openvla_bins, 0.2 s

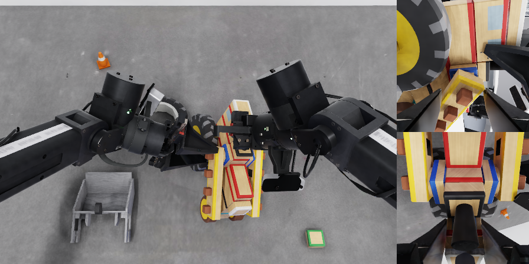R 75 -1 626, -38 3 92, -92 -4 -38, 31. L 15 40 618, 92 28 28, 37 -42 -83, 45. Camera 716, 1 -51 -86

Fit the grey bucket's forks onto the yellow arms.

130 127 129 127 130 130 0 112 124 123 128 128 129 102
